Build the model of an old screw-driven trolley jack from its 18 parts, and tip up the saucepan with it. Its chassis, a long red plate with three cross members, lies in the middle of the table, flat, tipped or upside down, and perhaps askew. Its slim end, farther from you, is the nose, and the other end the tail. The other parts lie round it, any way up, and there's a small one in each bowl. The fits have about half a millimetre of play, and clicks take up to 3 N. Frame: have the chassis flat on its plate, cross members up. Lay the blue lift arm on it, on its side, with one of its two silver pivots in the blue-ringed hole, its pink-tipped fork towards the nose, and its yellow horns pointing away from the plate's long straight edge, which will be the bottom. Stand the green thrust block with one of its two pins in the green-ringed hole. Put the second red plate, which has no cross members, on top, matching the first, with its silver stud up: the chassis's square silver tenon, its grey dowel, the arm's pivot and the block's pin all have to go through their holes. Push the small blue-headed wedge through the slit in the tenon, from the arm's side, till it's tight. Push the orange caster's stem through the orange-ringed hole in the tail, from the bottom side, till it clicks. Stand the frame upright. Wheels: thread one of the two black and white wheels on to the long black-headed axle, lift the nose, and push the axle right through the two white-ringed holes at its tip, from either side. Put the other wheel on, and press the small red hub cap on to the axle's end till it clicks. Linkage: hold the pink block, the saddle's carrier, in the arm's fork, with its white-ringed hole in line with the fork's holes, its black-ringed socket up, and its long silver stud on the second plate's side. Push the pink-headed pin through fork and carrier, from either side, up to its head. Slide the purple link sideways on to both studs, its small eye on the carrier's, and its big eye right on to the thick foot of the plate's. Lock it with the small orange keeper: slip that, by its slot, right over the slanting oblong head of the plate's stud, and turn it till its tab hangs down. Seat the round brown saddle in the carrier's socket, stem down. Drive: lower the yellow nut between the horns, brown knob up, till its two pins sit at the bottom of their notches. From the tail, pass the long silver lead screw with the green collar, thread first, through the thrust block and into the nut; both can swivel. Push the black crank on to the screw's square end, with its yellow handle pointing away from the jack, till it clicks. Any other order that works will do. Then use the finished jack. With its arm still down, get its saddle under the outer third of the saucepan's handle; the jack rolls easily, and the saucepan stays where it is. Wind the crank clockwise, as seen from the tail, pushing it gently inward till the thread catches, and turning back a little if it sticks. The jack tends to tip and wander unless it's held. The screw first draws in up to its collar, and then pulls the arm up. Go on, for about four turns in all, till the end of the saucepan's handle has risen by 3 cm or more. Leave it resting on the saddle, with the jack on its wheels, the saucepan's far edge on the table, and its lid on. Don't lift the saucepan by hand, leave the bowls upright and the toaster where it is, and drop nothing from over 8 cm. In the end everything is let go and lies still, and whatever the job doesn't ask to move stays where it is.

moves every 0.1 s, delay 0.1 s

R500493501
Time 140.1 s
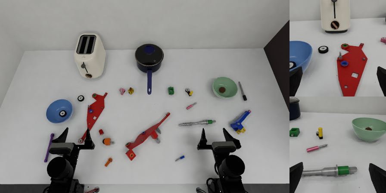C564 R573678300499522597600498501088 L423673297499518598600503500088

R500485501501500500500
R493481501501497500460
R486484500499493500460
R464494498490483500464
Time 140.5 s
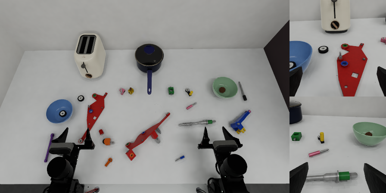C564 R571673300495523597600498505055 L423673297499518598600503500088

R444500496483474500483
R437502494478471498494
R439501493476472497500
R443501493476475495500
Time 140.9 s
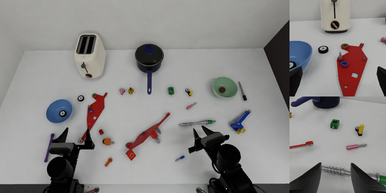C564 R548673298464547580592501540039 L423673297499518598600503500088

R445503492476476494500
R448504492475479492500
R450505491475481490500
R453508491475483489500
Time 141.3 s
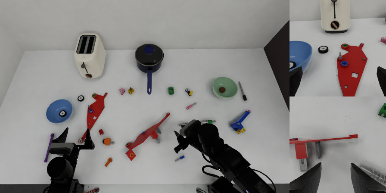C564 R530673296452570553579508561039 L423673297499518598600503500088

R456512491474484488500
R464521492476488488500
R470529492478491488500
R484527494486495492500
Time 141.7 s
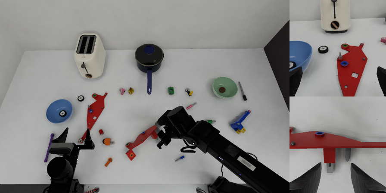C564 R512680294459590516567518572039 L423673297499518598600503500088

R493521497493498497500
R498510498
R499505499
R499502499
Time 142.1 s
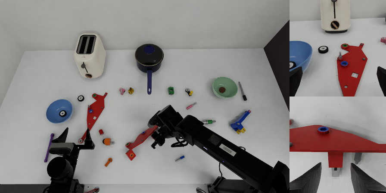C564 R510685293462592510566519572039 L423673297499518598600503500088

R499502499
R499502499
R500502499
hold
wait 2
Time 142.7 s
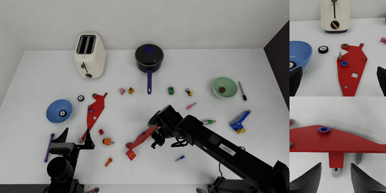C564 R510685293461592509566520572039 L423673297499518598600503500088

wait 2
R498504501
R496507502
R495510502
R494509502
R495508503
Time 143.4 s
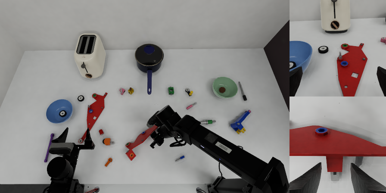C564 R509688293462592509566521572039 L423673297499518598600503500088

R495507503
R497504502
R497504501
R497505501
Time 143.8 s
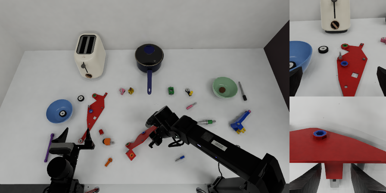C564 R508691294461592509566521572039 L423673297499518598600503500088

R498505501
R498503501
R499502501
R499502501
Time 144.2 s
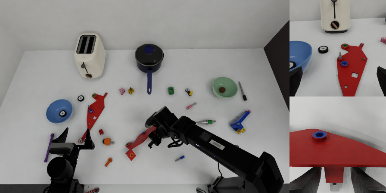C564 R507692294461592509566521572039 L423673297499518598600503500088

R499502501
R499501501501500499461
R500501501501500499461
R500500501501500499476
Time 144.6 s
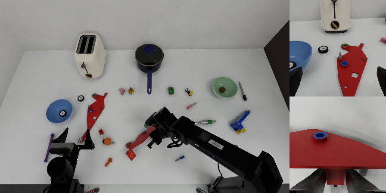C564 R507693294461592509566521572023 L423673297499518598600503500088

R501500502501500499479
R501500502501501499479
R501500501500500499479
hold
hold
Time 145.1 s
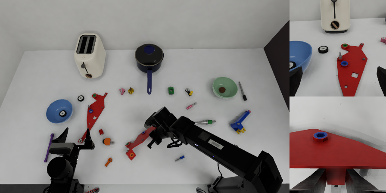C564 R506693294462592509566521572022 L423673297499518598600503500088

hold
hold
R501492500 L500493500
R501485500 L500486501501500500500
R501473501492511502490 L502477501502501500500
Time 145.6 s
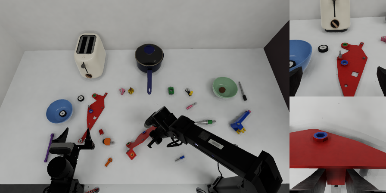C564 R508691294464593509567519572022 L423674297499520598600503500088

R500462502485522506490 L503467501505502501500
R501464504478532507490 L523474499505511508460
R504471504474537507490 L544484497504521515460
R505479505472539506490 L559488494506528525460
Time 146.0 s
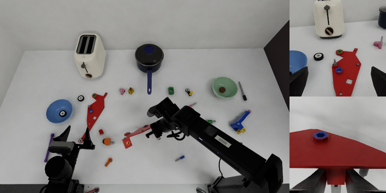C564 R508679297461592503586535538022 L433668297513518597598511485055

R505481505471539505490 L563485492511530531479
R504481506472538505490 L564482492517528534491
R504481507472538504490 L562480492521526535500
R504482507476533504490 L557479494524521533500
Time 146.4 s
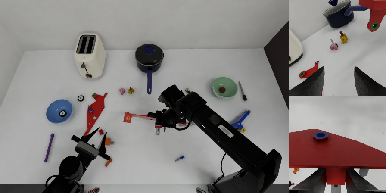C564 R511673301458590494590541488022 L455669293541520589575547455035

R504483506479528503490 L553478495525518530500
R502484503485519503490 L550478497526514527500
R500487502490512503490 L550479498526513526500
R499492500494506502490 L551480499527510527500
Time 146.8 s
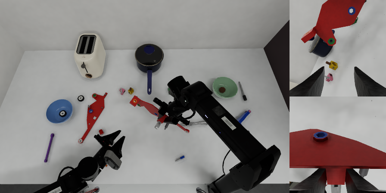C564 R513667305454588489579535449022 L478667290557519580528587459034

R498496498497502502490 L552481500528508528500
R497497497 L553482503530505530500
R497497498 L554485506531502533500
R497497498 L546488513527498530500
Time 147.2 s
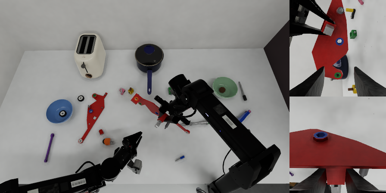C564 R513667305454588489578534447022 L499665290558517580485598491034

R497497498 L537490520523495526500
R498498498 L524493520514496514500
R499498499 L515494517507498505500
L507494511
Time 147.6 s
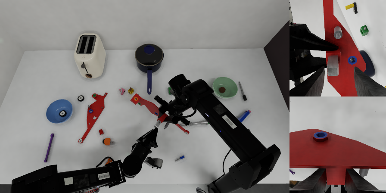C564 R512666304452587488577535447022 L508665296551514585461592508034

L505494505
L505494502
L504495502
L504495502
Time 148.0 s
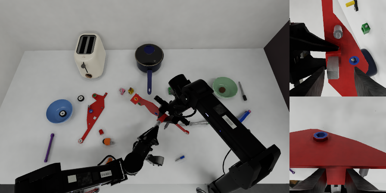C564 R512666304452587487577535447022 L509664297551513585462592509034

L503496502
L502498501
hold
hold
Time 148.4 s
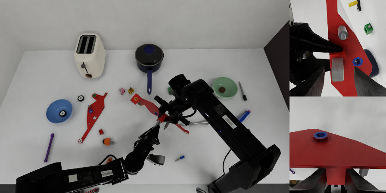C564 R512666304452587488577535447022 L510664297551512585462592509034

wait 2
L502499504
L504499507499501499500
L506500511
L507502511
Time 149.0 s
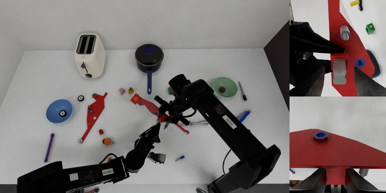C564 R512666304452587488577535447022 L511663299551512585463593509034

L506503510
L505502508
L505502507
L504503506
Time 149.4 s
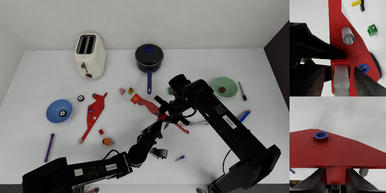C564 R512666304452587488577535447022 L513663303552512585464593509034

L503504504
L503503504
L504502505
L503502504500501500466
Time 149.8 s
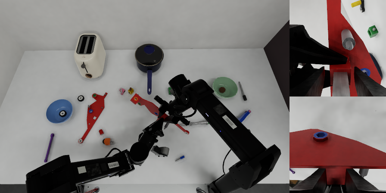C564 R512666304452587488577535447022 L514664305552512585464593509034

L501502502500501500466
L501500500500501500479
L500500500500501500479
L500500500500500500479
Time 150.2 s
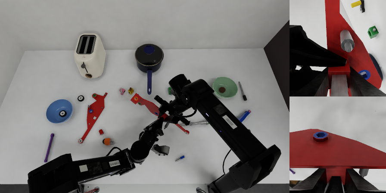C564 R512666304452587488577535446022 L515664306552512584464593509022

hold
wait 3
R500500500500500500514
R500500500500500500508
R500500500500500500506
